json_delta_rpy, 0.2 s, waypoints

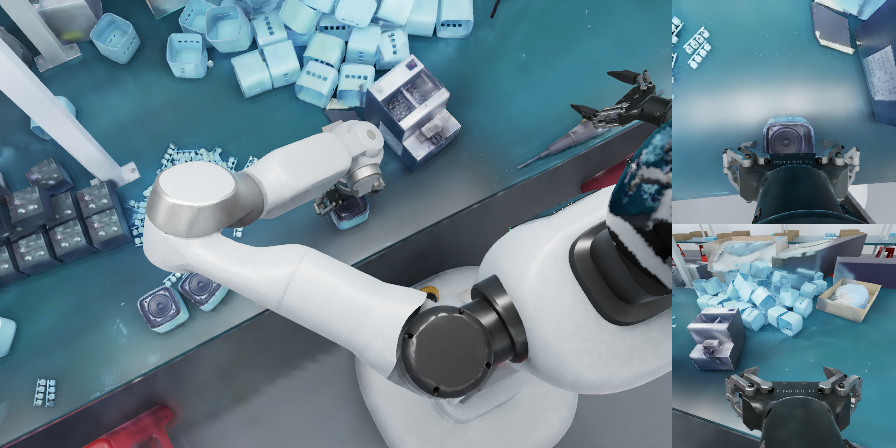R 295 -345 200, 78 21 -58, 25 -97 -2, 102. L 341 148 38, 0 0 -100, -7 -100 0, 102. Camera 17 353 1317, 23 -12 -97, -46 -89 1

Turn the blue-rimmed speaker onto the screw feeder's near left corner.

{"left": {"position": {"x": 1.5, "y": 0.4, "z": -1.0}, "rotation": {"roll": -0.2, "pitch": -0.4, "yaw": 0.1}, "grip": 0.60}}
